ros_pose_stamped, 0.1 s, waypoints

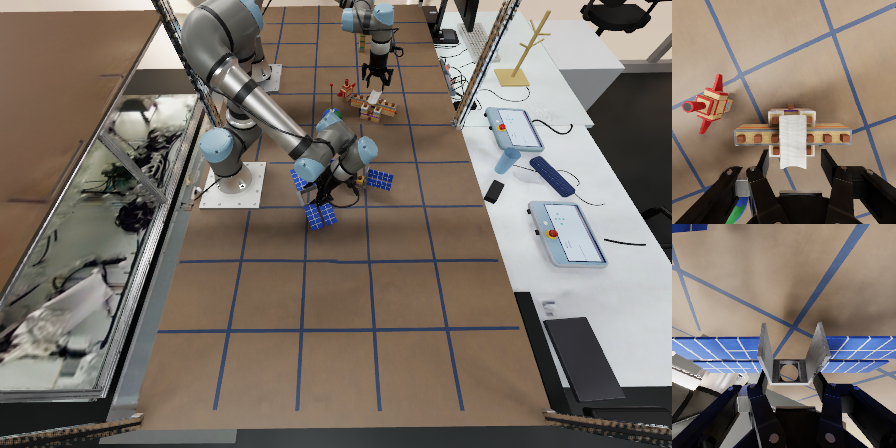R 328 -504 107, -65 -2 -76, 35 -90 -28, 62. L 615 68 151, 1 1 -100, 92 -38 1, 68. Camera 434 -1131 991, -1 49 -87, 100 -1 -1
right_pose: {position: {x: 0.3277, y: -0.5041, z: 0.1072}, orientation: {x: -0.914, y: -0.217, z: 0.337, w: 0.072}}
right_gripper: {position: 0.0622}
left_pose: {position: {x: 0.6153, y: 0.0677, z: 0.1506}, orientation: {x: 0.831, y: 0.557, z: 0.006, w: 0.000}}
left_gripper: {position: 0.0675}

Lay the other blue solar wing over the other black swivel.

right_pose: {position: {x: 0.2978, y: -0.4739, z: 0.1272}, orientation: {x: -0.895, y: -0.319, z: 0.259, w: 0.173}}
right_gripper: {position: 0.0223}
left_pose: {position: {x: 0.6155, y: 0.0685, z: 0.1514}, orientation: {x: 0.832, y: 0.554, z: 0.002, w: 0.001}}
left_gripper: {position: 0.0684}
